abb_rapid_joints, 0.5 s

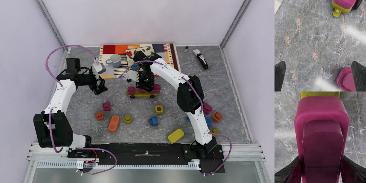R joints 38 130 118 -71 -9 -50, 349 -26 79, -1 20 -98, 100 -2 -1, 41. L joints 4 81 62 -39 47 49, 329 222 159, 41 -70 -58, -86 -50 -1, 75. Camera -167 8 951, 49 3 -87, 1 -100 -3
T_ROB_R: MoveAbsJ [37.8,130.1,117.7,-70.9,-9.2,-49.5], vmax, fine, tool0;
T_ROB_R: g_MoveTo 41.5;
T_ROB_L: MoveAbsJ [4.1,80.7,62.1,-38.7,47.0,49.4], vmax, fine, tool0;
T_ROB_L: g_MoveTo 74.6;

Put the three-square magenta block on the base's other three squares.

T_ROB_R: MoveAbsJ [37.9,130.3,117.5,-68.7,-7.2,-48.9], vmax, fine, tool0;
T_ROB_R: g_MoveTo 24.1;
